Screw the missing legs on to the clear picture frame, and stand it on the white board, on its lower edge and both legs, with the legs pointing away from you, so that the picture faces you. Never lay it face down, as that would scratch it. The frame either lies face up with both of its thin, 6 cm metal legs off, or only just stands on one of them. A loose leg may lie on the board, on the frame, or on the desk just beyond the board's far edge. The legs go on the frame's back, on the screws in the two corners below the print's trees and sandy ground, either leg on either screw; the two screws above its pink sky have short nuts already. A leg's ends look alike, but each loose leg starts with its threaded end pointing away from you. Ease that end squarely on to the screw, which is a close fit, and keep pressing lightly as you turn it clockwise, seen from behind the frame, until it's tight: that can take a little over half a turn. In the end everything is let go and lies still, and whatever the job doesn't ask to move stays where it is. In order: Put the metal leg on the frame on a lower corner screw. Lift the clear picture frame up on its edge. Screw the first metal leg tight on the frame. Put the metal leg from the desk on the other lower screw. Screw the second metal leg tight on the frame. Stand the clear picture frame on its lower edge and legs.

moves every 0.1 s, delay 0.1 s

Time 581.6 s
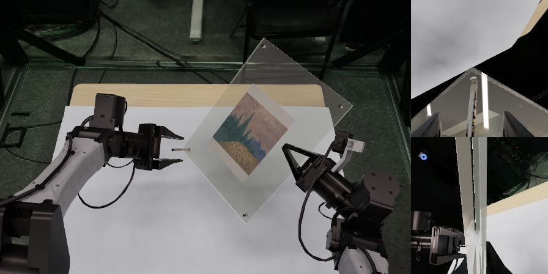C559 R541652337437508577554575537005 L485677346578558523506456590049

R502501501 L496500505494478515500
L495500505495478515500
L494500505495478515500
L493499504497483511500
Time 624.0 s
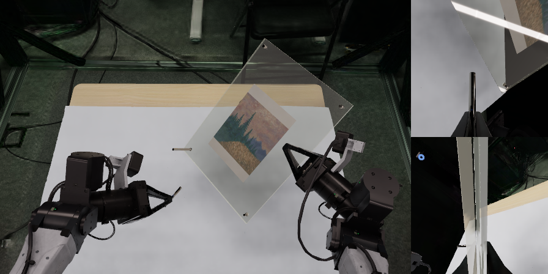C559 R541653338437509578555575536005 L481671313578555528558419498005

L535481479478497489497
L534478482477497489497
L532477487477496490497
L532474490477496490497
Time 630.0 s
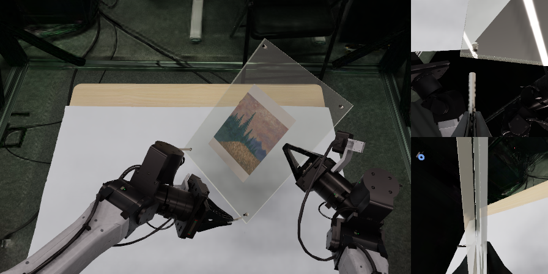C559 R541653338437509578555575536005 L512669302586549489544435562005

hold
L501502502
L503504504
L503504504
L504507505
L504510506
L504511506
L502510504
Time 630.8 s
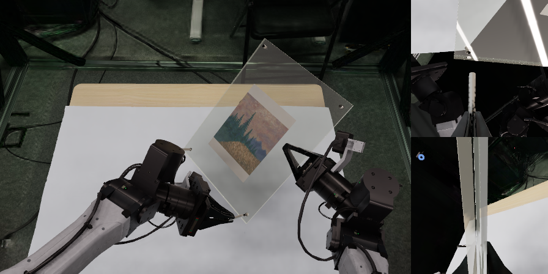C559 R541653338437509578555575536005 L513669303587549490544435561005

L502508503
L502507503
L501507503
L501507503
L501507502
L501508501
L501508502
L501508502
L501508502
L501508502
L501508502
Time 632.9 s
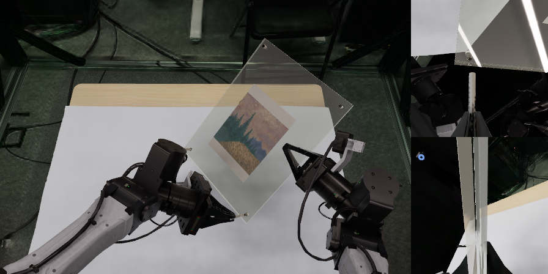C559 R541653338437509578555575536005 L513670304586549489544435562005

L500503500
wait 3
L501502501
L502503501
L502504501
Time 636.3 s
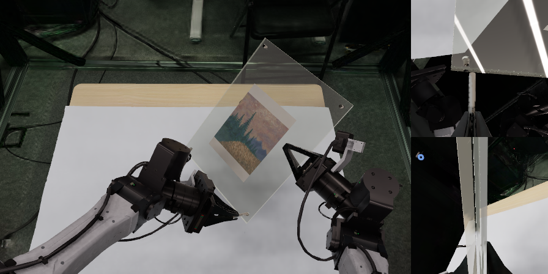C559 R541653338438509578556575536005 L515671305587548489544435562005

L498506500
L498506500
L499506500
L499506500
L499506500
L498506500
L498506500
L499506500
L499506500
L498506500
L498506500
L498506500
L498506500
L498506500
L498506500
L498506500
L498506499
L498506499
L498505500
L498504500
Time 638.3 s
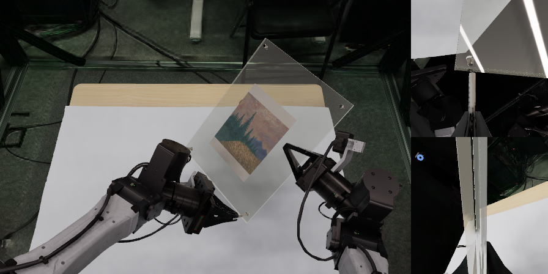C559 R541653338438509578556575536005 L515672305587548489544435562005

L498505500
L498505500
L498504500
L498503500
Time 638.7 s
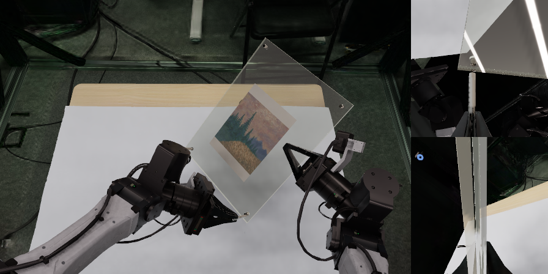C559 R541653338438509578556574536005 L514673304587548488544436563005

L498503501
L498503501
L498503501
L498503501
L498503501
L498502502
L498502502
L498502502
L498502502
L498502502
L498502502
L498502502
L499502503
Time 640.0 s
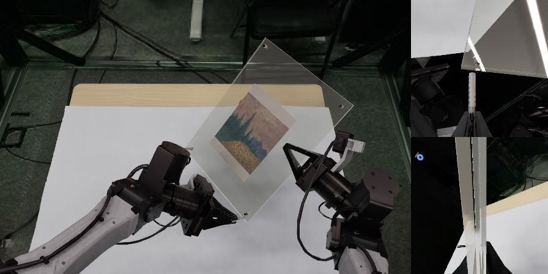C559 R542653338438509578556574536005 L514673304587548488544436563005

L499501503
L499501503
L499501502
L499501502
L499501503
L499501504
L499501504
L500501504
L500501504
L500500504
L500500505
L500500505
L500500505
L500499506
L500499506
L500499506
L501499506
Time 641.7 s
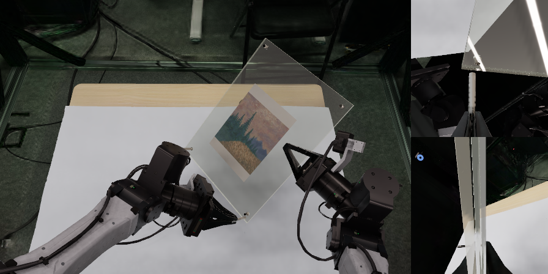C559 R542653338438509578556575536005 L514673303587548488545436562005

L501499506
L501499506
L500499506
L500499506
L501499506
L501499506
L500499506
L500499506
L501499506
L501499506
L500499506
L500499506
L501499506
L501499506
L500499506
L500499506
L501499506
L501499506
L500499506
L501499506
L501499506
L500499506
L500499506
L501499506
L501499506
L500499506
L500499506
L501499506
L501499506
L500499506
L500499506
L501499506
L501499506
L500499507502499501497
L500500507
L500500507502499502497
L500500507502498502497
L500500507502498502497
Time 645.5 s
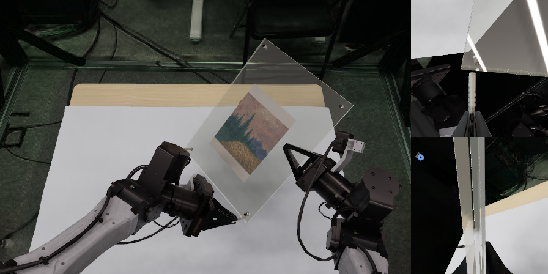C559 R541653338438509578556575536005 L514673303587548487545435562005

L500501508503498502497
L500501508503498502497
L500501508503498502497
L500501508503498502497
L500501508503497502497
L500501508503497502497
L500501508502497502497
L500501507502497502497
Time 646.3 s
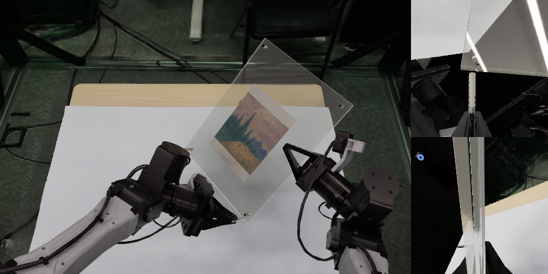C559 R541653338438509578556575536005 L514673304587548488545435561005

L500501507502497502497
L499501507502497502497
L499502507501497502497
L499502507501497502497
L499502507502498502497
L500502507501498502497
L500501506502498502497
L500501507502498502497
L500502507502498502497
L500502507501498502497
L500501507502498502497
L500502507502497502497
L500502507502497502497
L499502507502497502497
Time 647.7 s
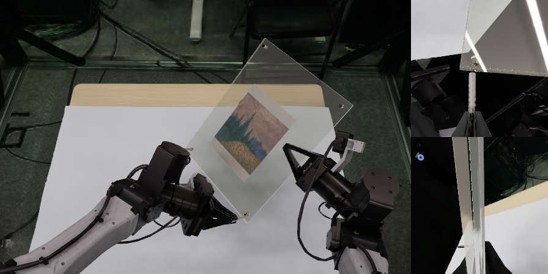C559 R541653338438509578556575536005 L514673304587548489544434560005

L499503507502497503497
L499503507502497503497
L499503505501498502497
L499503505501498502497
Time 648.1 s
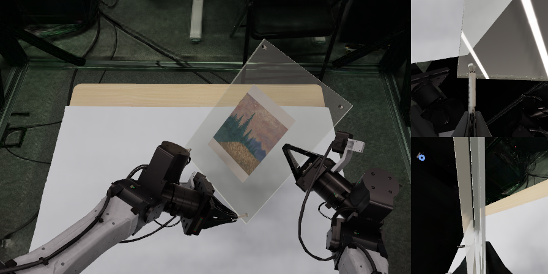C559 R541653337437509577554576536005 L514673305587549490545434560005

L499503505502498502497
L499503505501498502497
L499503505501498502497
L499503505501498502497
L499503505501498502497
L499503505501498502497
L499503505502498502497
L499503505501498502497
L499502505501498502497
L499502505
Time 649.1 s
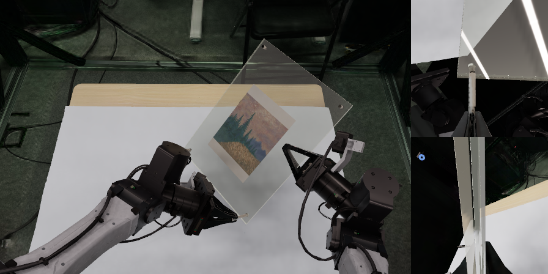C559 R541653337437509577555575536005 L514673305586549490545433560005

L499502505
L499502505
L499502505
L499502505
L498502504
L498501504
L499501504
L498501504
L499501504501498501540
L499501504501498501540
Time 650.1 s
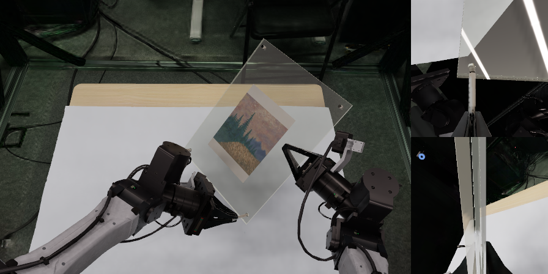C559 R541653337437509577555575536005 L514675306585552493545434560019

L500497500500500499530
R502500501 L502490493498504495507
R502500501 L504487490497505493500
R502500501 L504486489497506493500
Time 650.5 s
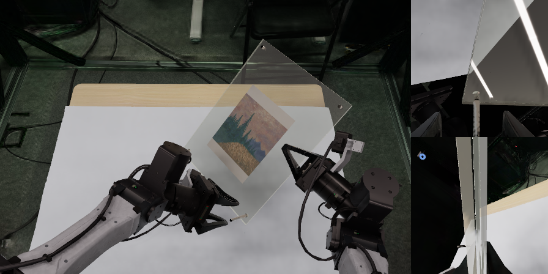C559 R541653337437509577554576536005 L513678309582557498546435561049

R502500501 L505485488497506492500
R502500501 L505485488497506492500
R502500501 L505485487496506492500
R502500501 L505485487496507492500
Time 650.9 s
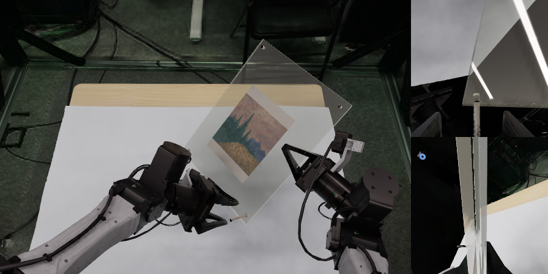C559 R541653337437509577554576536005 L512678309582557499546435561049

L505485487496507492500
L505485487497507492500
L506484487498501496500
L507484487500496499500
L507484487501490502500
L508482485502488503500
L507483487502486504500
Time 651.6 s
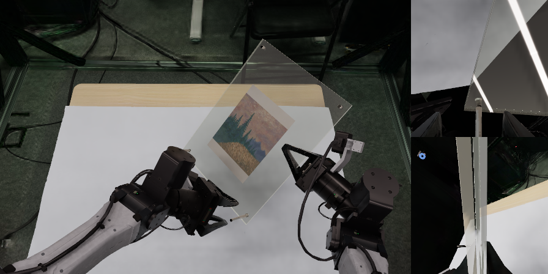C559 R541653337437509577555575537005 L513678309576564510545437563049

L506486489502485505500
L505488489501485506500
L504488490502484506500
L506483493503484505500
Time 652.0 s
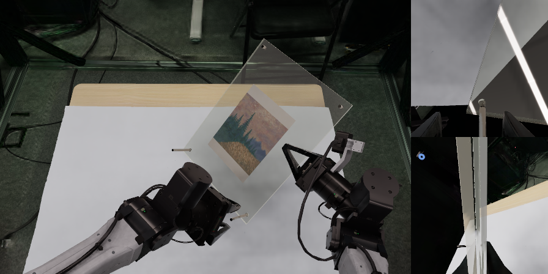C559 R541653337437509577555575536005 L513680306562574525544441568049

L508477495505483503500
L510474497504488498500
L510475498501494494500
L509478496499499493500
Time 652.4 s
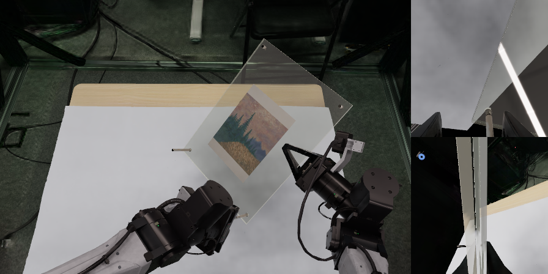C559 R541653337437509577555575536005 L512680307549578539538440571049

L512479492498502492500
L514479490497504491500
L515480489497505491500
L515480488496506491500
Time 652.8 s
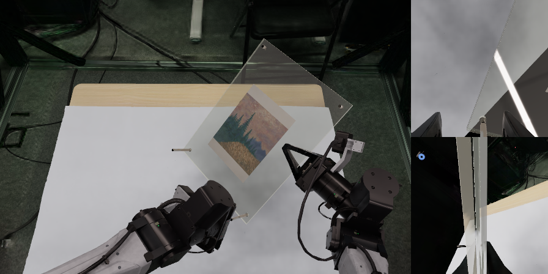C559 R541653337437509577555575536005 L511680308547578541537440571049

L515480488496506491500
L515480488496506491500
L515480488496506491500
L515481487496506491500
L515481488496506490500
L515481488496506491500
L515481487496506491500
L515481487496506491500
L515481488496506490500
L515481488496506491500
L500500500500500500500
hold
L502499497
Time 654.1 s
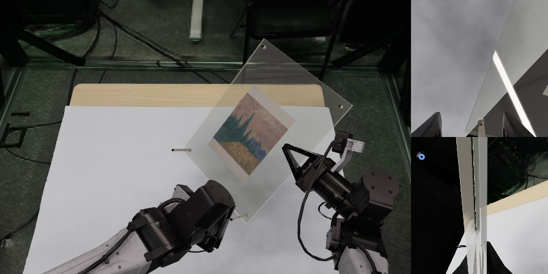C559 R541653337437509577555575536005 L510680310543578545537439571049

L506496492497504496500
L508496489496505495500
L509496488496506495500
L509496488495506495500
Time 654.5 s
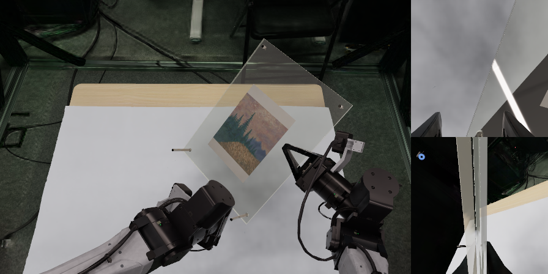C559 R541653337437509577555575536005 L509680311541578547536439570049

L510496487495506495500
L510496487495506495500
L510496487495506495500
L510496488495506494500
L510495488495506494500
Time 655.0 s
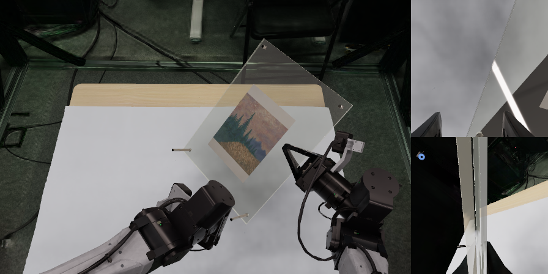C559 R541653337437509577555575536005 L509680311541578547536439570049

L510496488495506494500
L510496487495506494500
L510496487495506494500
L510496487495506494500
L509496488495506494500
L509496488495506494500
L509496489495505495500
L508496489496505495500
L508496490496505495500
L508496490496505495500
L508496490496505495500
L508496490496505495500
L508496490496505495500
L508496490496505495500
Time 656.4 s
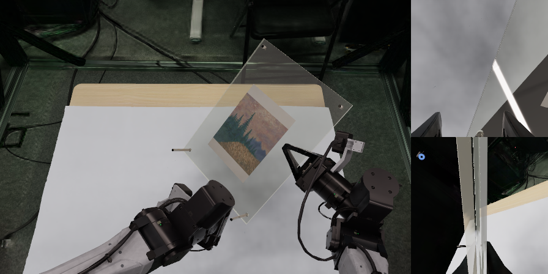C559 R541653337437509577555575536005 L510681310543579545537440571049

L507496491497504496500
L505496493498503497500
L503496496499502497500
L502496497
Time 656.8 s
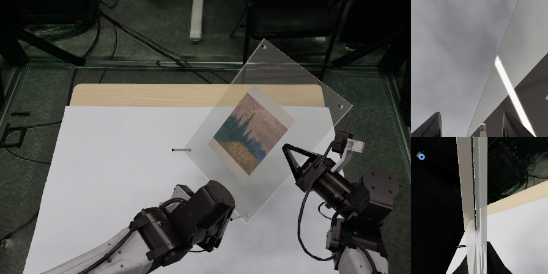C559 R541653337437509577555575536005 L511680309545579543537440571049

L502496497
L501497498
L501498498
L501498498
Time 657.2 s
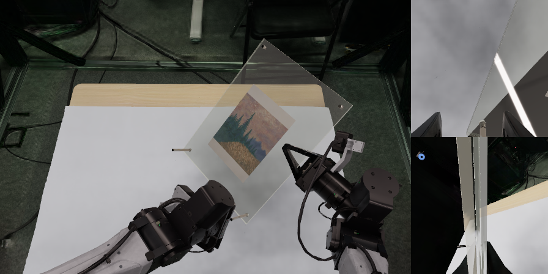C559 R541653337437509577555575536005 L511680309546578542537440571049

L501498498
L501497498
L501497498
L501498499
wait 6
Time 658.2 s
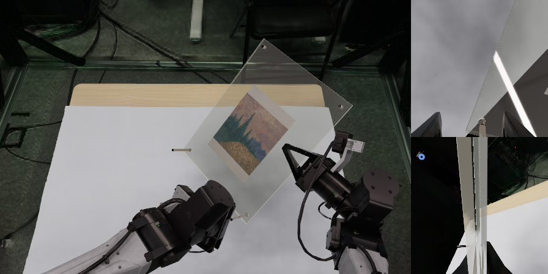C559 R541653337437509577555575536005 L511680309547578542537440571049

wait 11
L504495497499501498500
L512485491497504493500
L515481489496506491500
L513483491497505492500
L511486495498503495500
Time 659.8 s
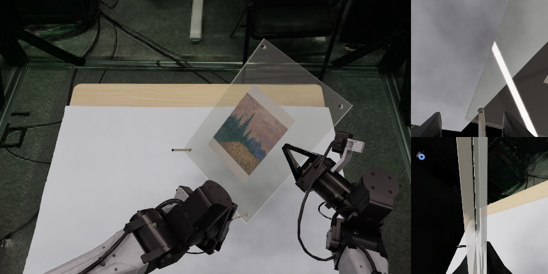C559 R541653337437509577555575536005 L513678306552577538537440571049

L509488498499502496500
L508488499500501497500
L507488500
L507488501
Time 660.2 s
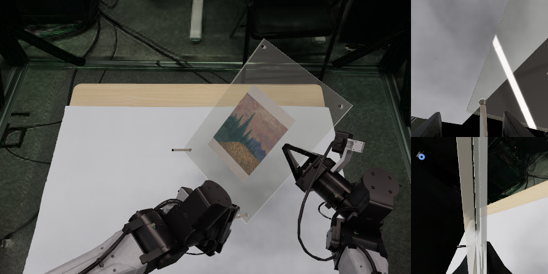C559 R541653337437509577555575536005 L513678305553576536537440571049

L507489501
L507488501
L507488501
L507489501
L507489501
L507489501
L507488501
L507488501
L505491501
L504493500
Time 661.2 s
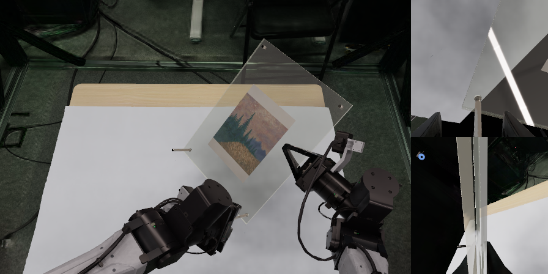C559 R541653337437509577555575536005 L514676306554576537536440571049

L504493500
L504494500
L504493500
L504494500
L504493500
L504494500
L504494500
L504494500
L504494500
L504494500
L503495500
L502497500
hold
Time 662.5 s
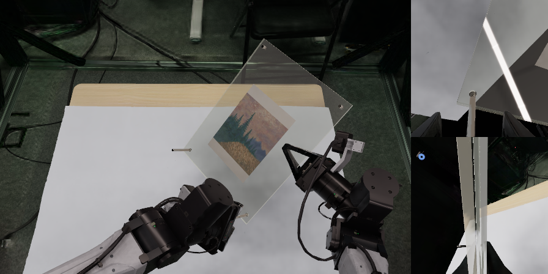C559 R541653337437509577555575536005 L515675306555575537535439571049

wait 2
L500500499500500500495
L501499498500500500495
L501499497500500500495
L500498498500500500495
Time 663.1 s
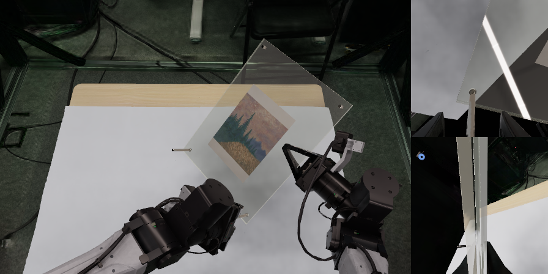C559 R541653337437509577555575536005 L515675305556575536536439571043

L500498499500499500495
L500498500501499500495
L499498501501499500495
L499498502501499500495
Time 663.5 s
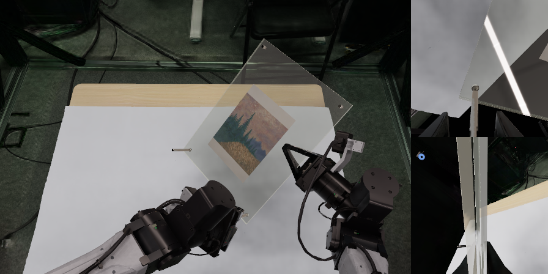C559 R541653337437509577555575536005 L516675304556575536536440571036

L499498502501499500495
L498498502501499500495
L498498502501499500495
L498498502501499500495
